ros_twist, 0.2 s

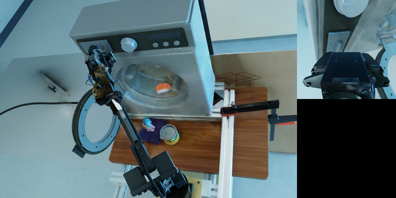R 261 192 440, 72 52 -46, -37 -27 -89, 49. Camera -198 -252 919, 50 40 -76, 23 -92 -33

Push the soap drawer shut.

finished: true
